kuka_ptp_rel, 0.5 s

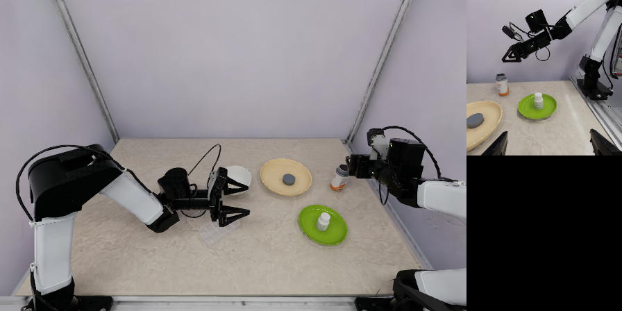R joints 0 70 32 13 1 0, 382 -408 181, 92 -2 -40, 2 100 0, 74. L joints -49 115 44 73 41 -1, 225 -29 170, -1 -100 3, -100 1 0, 79. Camera -175 0 653, 77 0 -63, 0 -100 0

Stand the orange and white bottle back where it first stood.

END
